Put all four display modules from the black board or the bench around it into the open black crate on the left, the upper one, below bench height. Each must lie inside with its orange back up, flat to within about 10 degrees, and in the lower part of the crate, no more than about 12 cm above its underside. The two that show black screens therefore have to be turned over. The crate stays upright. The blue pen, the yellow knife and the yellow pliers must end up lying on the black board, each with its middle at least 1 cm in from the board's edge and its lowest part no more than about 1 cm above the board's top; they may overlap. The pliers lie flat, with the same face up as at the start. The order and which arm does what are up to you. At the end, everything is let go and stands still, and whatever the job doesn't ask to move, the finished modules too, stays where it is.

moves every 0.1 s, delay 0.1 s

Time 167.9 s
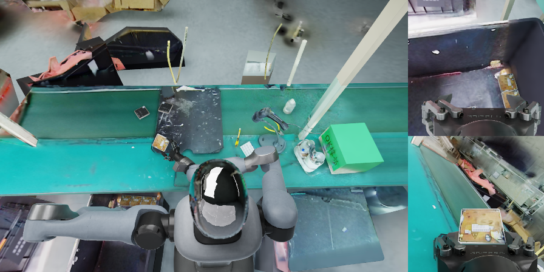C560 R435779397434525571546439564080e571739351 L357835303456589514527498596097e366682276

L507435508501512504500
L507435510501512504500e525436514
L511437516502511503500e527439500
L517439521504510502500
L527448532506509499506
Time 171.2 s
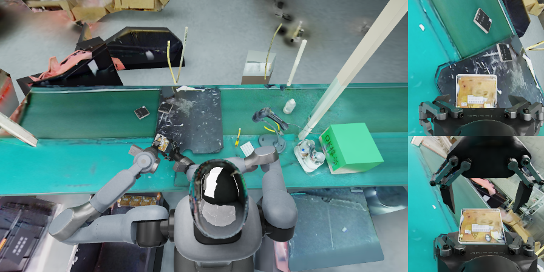C560 R435779397434525571546439564080e571739351 L430774395500572569546438564102e369719274

L499514510500500500492
L500508506500500500492
L501504502500500500466
L501503500499500500470
L501502499499500500479
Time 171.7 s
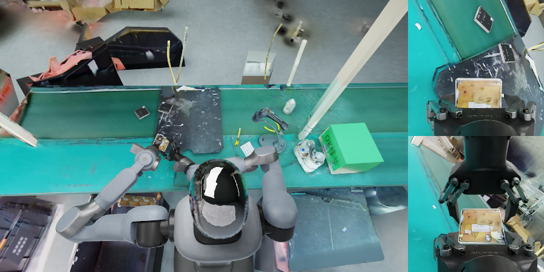C560 R435779397434525571546439564080e571738351 L429778399500572569546438564084e371725277

L501501499500500500488
L501501499500500500488
L501501499500500500488
hold
L502501499
hold
L501501499
L501501499
L502501499
L502501499
L501501499
R500500499500500500524 L502501499
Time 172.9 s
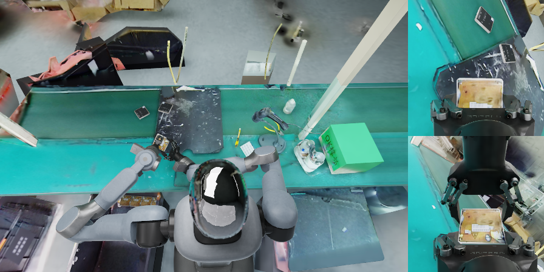C560 R435779397434525571547439564080e571738351 L429778399500572569546439564080e371725277

R500500499500500500524 L502501499
R501501500500500500520 L502501499
R501501501500501500507 L502501499
R516496487 L483497501
R530491473 L463492504499500501490
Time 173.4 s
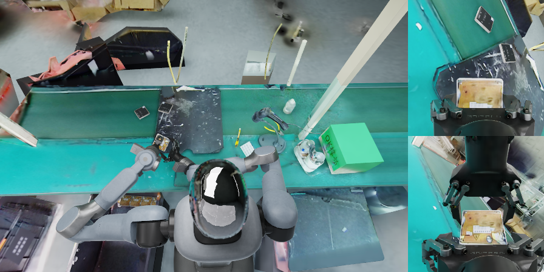C560 R436778396434524571546439564103e573738350 L429778398501572569546439564080e371721276

R546494489491504500460 L449496484496498506490
R553496512484507501460 L452504460494497509490
R554494542483511502460 L459509446492498510490e495375497
R549498552482511502469 L463510443492499510490
R549499559482512502481e525472502 L462510442492499511490
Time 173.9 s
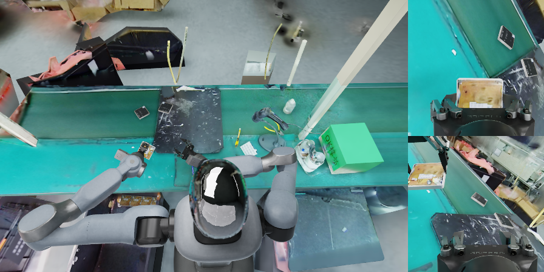C560 R458778399441541569553455572059e590733347 L407778383490577563550449570080e366683270

R552500562483512501491e521470505 L462511440491498510490e518443490
R551499562483512501500 L462508443492498510490e516460483
R553501563482513500500 L463508444492498509490
R553501562482513500500 L462508444492498509490
R556499562483513500500e503469510 L461508444493497509490e515475489
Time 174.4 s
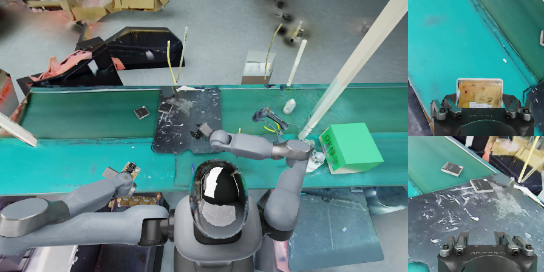C560 R480781426453565560566481573045e598721349 L388783353474583550555470578080e375651267

R560500557484512500500e503466511 L461509442492497509490e512482488
R565500556486512498500 L462508443492497509490
R569502549487511497500 L463513444492497508490
R569500545488510497500 L466520442492496507490
R572497541490510496500 L473534446492493503490e487519502
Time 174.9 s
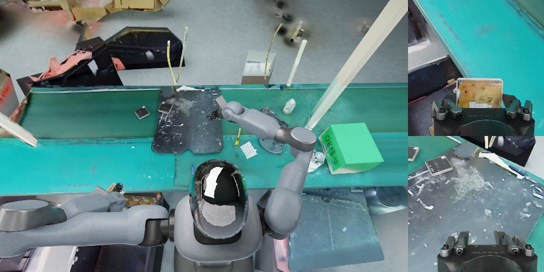C560 R506783449463581545577500564045e598704354 L369788325459583537554489584080e380644266

R575496538492509495500 L482546451491492499490e479534499
R576496533493508494500 L494555465493490495490
R578496531494508494500 L501560475494489493490
R577494529495508494500 L510564481495489490490
R579495528495508494500 L511564483495489489490
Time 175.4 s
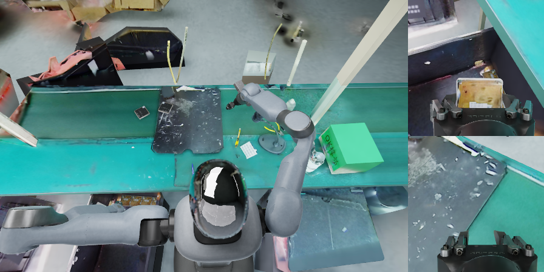C560 R539784463474590535584504554045e590684359 L367815305462590520539496592080e371662267

R576498520495506494500 L511564486496489489490
R576500514496505493500 L510564488496489490490
R569506501497503494500 L510564487496489490490
R560510492497502496500 L511564488496489490490
R553514482497501498500 L509564488496490490490
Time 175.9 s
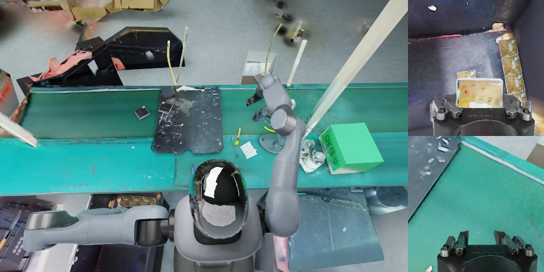C560 R572786468484595527587501549045e581684362 L377848298481598507519497598080e366691269

R551517477497500498500 L508565488496491491490
R546516472497501498500 L503566487497492493490
R544514473497502498500 L502567487497493495490
R539510475498505499500 L498568493498496497490e524566480
R537507478499507500500 L497567499e531568478
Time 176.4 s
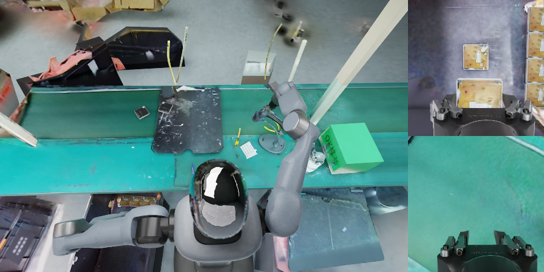C560 R597794456488597522588500547045e592684358 L385882294497600501507500600080e371721266

R534505477498509500500e516488490 L494566494499497500490
R534504478498510500500e513488491 L494565494499498499490
R536504477498510499500 L492554500e540552500
R538504477499511499500 L490544498e539544501
R521502487499507499500 L491531495
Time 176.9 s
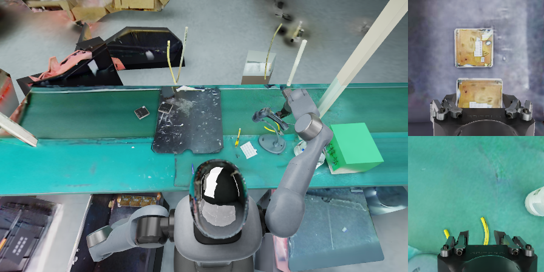C560 R615797445493598520595501532045e601680353 L388913294500600501507499600080e389751263

R506499496 L492522497
R499497503 L492515500
R500498503e490494505 L496513499
R501498503e488493507 L496509498
R504497502 L496505499
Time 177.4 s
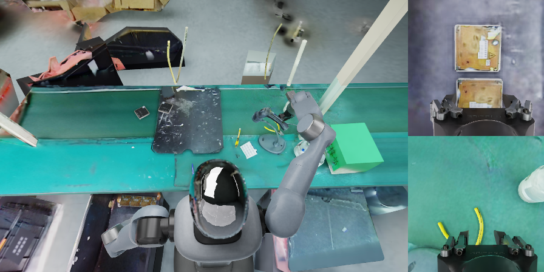C560 R617798442493598519596501529045e602679353 L387922293499600500505500600080e399760266

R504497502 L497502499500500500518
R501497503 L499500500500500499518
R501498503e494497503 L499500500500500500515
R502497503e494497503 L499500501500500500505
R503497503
